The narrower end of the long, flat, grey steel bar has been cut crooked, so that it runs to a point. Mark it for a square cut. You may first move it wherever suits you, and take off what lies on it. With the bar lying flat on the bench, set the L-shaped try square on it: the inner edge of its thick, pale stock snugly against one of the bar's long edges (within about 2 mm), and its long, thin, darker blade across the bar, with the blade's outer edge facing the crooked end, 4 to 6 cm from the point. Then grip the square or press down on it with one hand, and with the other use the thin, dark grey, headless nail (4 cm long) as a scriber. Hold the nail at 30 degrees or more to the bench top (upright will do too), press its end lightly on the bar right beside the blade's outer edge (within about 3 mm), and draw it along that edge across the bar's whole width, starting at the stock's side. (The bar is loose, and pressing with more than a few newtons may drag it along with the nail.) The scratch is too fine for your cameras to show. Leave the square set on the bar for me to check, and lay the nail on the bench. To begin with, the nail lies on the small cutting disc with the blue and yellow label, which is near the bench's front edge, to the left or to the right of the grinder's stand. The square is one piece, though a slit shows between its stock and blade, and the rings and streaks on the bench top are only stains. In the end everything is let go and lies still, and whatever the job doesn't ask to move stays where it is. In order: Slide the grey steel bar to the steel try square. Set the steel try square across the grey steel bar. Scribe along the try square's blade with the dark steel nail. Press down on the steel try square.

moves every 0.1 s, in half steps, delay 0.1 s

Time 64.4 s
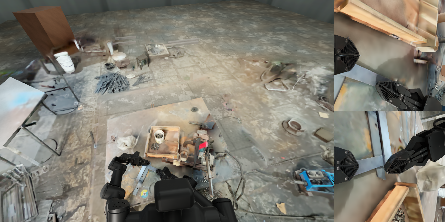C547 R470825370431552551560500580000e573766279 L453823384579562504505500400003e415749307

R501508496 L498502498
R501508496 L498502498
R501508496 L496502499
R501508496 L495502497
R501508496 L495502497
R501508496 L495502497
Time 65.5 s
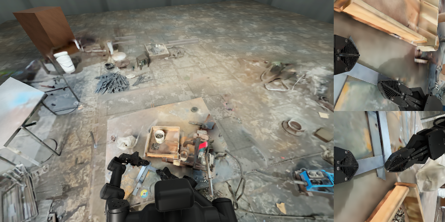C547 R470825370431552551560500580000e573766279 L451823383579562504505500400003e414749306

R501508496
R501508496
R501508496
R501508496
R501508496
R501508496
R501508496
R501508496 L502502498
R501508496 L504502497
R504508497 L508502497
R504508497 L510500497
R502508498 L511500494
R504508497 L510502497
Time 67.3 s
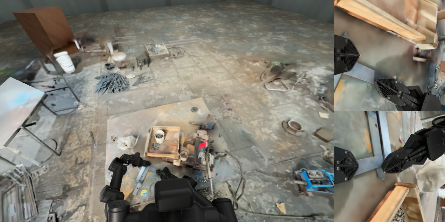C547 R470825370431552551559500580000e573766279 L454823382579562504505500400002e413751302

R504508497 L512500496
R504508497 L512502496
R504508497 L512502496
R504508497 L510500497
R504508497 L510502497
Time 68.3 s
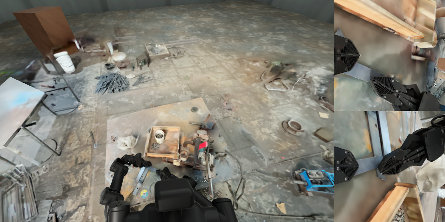C547 R470825370431552551559500580000e573766279 L457823380579562504505500400002e413752299

R504508497
R504508497
R504508497
R504508497 L504502499
R504508497 L506502497
R504508497 L510500498
R504508497 L512500498
R504508497e512496514 L509486509
R504508497e513494516 L507474519
R504506497 L492466526503500508498
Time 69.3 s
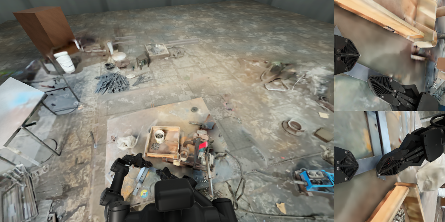C547 R470825370431552551560501580000e574766280 L459823380578562503505499400002e413753298

R504504497 L476468528503500518498
R504488497 L459482520502502528498
R504472497 L456496515501502536498
R511460494 L453500513500500538498
R515452494 L457498513500500538498
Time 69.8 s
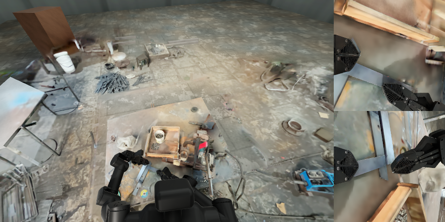C547 R472824369432554550560500580000e577765280 L450821384562578503506499400003e409751298

R534462485505504503500 L455498511500502538498
R547470477505508503500 L457498511502502538498
R554478470503508504500 L455500513500502538498
R554476470503508504500 L457502511499502536498
R556476469503508504500 L455500513499502536498
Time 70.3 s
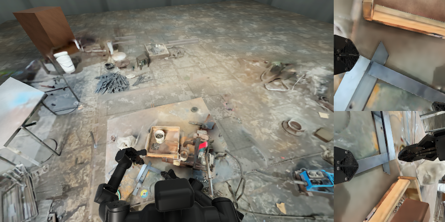C547 R483818363435553554563499577000e586762272 L437823385531595501506499400003e407748300

R552476470503506506500 L457500511499500536498
R532480481503504504500 L477496512501500522498
R526482486503504504500 L495500509502502510498
R524478486503504504500 L497504507
R528484488 L497506507501500504498
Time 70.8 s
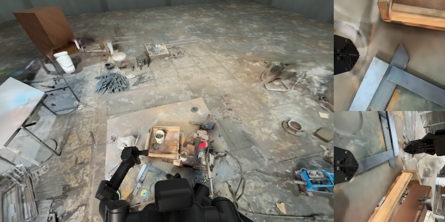C547 R494816357437552558567499574000e595758264 L429825386509600500506499400003e407747302

R519482491503504504500 L497504509501500504498
R510484497e506494483 L503500508
R505484495 L503500508
R506482499 L503500508
R506482499 L503502508
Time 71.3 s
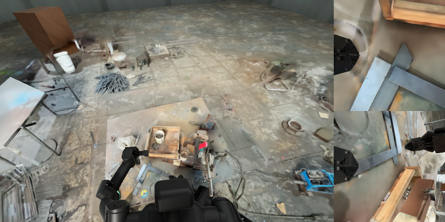C547 R499815354438552559569499573000e599755260 L428827386507600499506499400003e408747303

R504484497503502504500 L505502507
R504484497 L505500507
R504484497 L505500507
R506484501 L505500507
R500484502 L505498507
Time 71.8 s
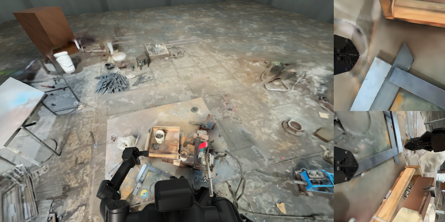C547 R502814353438552559569499572000e601754258 L428828386507600499507499400003e409747303

R497486505 L505498505
R493486505 L505498505
R495486505 L505498505
R495486505 L505498503
R495486505 L503498504
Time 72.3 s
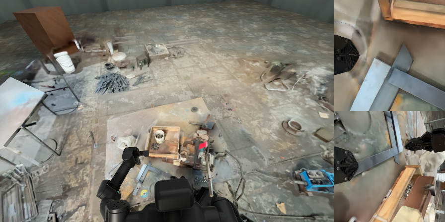C547 R502814353438551560569499572000e601753258 L428828386507600500506499400003e409747304

R497490505
R496494503
R498496502
R498496502
hold
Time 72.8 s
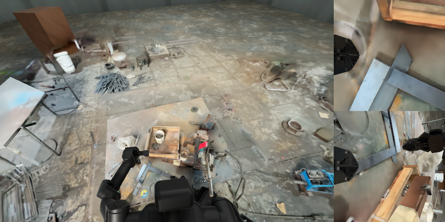C547 R502813353438550560569500572000e601753258 L428828387507600500506499400003e409747304

hold
hold
hold
L500500500500500502522
L500500500500500502522
L502500500500500500518
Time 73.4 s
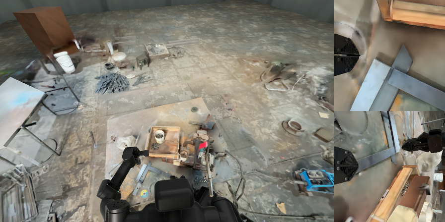C547 R502813353438550560569499572000e601753258 L428828387507600500506499400011e409747304

L500500500500500500507
hold
hold
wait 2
L500490500
L500480500
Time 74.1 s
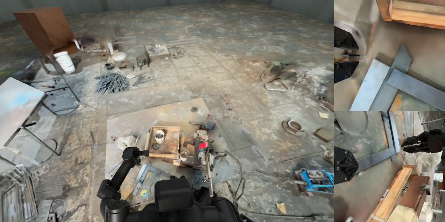C547 R502813353438550560569499572000e601753258 L429828387507600500506499400023e408747303

L493460493
L484444488
L469440472502500500513
L457440458500500500513
L449444447500500500520
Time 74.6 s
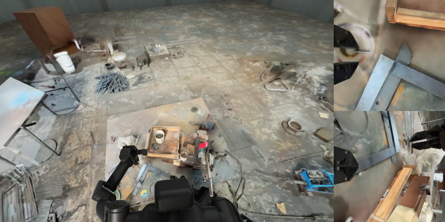C547 R502813353438550560569499572000e601753258 L425816383507600500505500400029e402745300

L452444449500500500513e432460452
L461460457500500500513e442460466
L471472472500500502507
L489490483
L495496493
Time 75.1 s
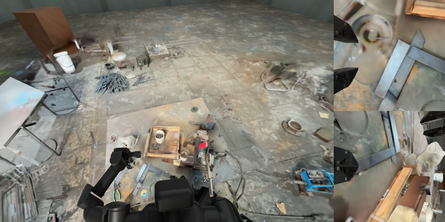C547 R502813353438550560569499572000e601753258 L416805374507600500505500400048e390738291

hold
hold
hold
hold
hold
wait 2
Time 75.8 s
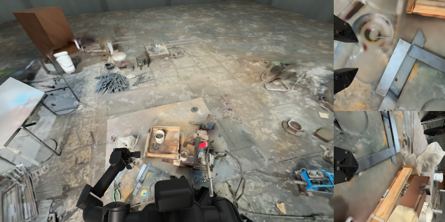C547 R502813353438550560569499572000e601753258 L416805373507600500506500400049e390738290

hold
hold
hold
hold
hold
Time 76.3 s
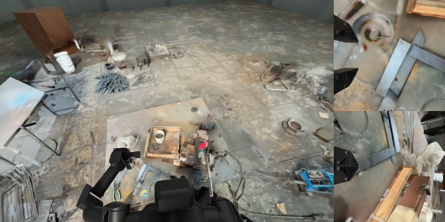C547 R502813353438550560569499572000e601753258 L416805373507600500506500400049e390738290

hold
hold
hold
hold
hold
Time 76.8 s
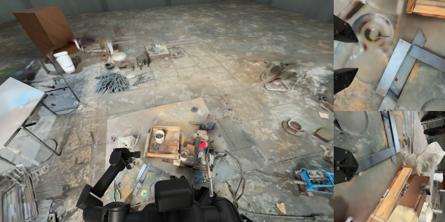C547 R502813353438550560569499572000e601753258 L416805373507600500506500400049e390738290

done
